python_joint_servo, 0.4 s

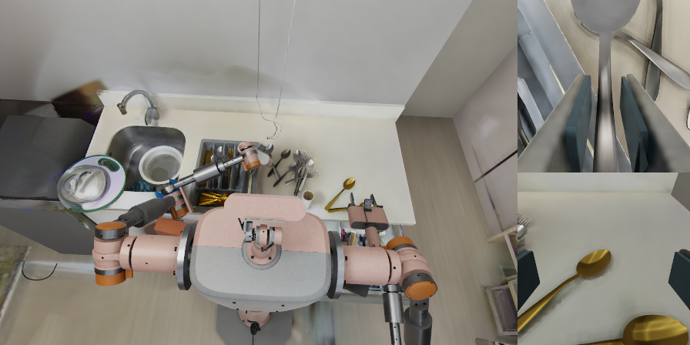R joints 61 -74 -79 -120 19 23 -1, 377 -423 118, 94 -2 -34, -2 -100 2, 78. L joints -126 -99 154 -83 -14 87 -38, 549 16 95, 37 -19 -91, -48 -88 -2, 17. Camera -189 10 1293, 49 1 -87, 5 -100 2
right.servo_j([1.065, -1.287, -1.382, -2.091, 0.329, 0.398, -0.009])
right.gripper.move(0.078)
left.servo_j([-2.206, -1.720, 2.682, -1.440, -0.240, 1.513, -0.664])
left.gripper.move(0.017)

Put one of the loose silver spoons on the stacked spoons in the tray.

right.servo_j([1.065, -1.282, -1.382, -2.084, 0.332, 0.392, -0.008])
left.servo_j([-2.112, -1.571, 2.580, -1.675, -0.149, 1.665, -0.767])
left.gripper.move(0.000)
